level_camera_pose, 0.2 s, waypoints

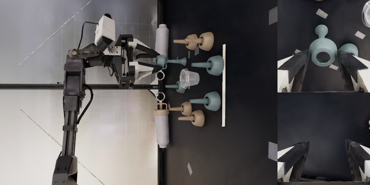R -441 44 294, -28 87 -40, -80 -44 -40, 48. L -500 118 75, 1 100 -1, 50 -1 -86, 36. Camera 198, -99 14 -2, 14 99 0
R390511323472587460420456460048 L375530269501600499550499414036

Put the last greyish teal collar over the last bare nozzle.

R390511323472588460419456460048 L375530269500600500550500413026
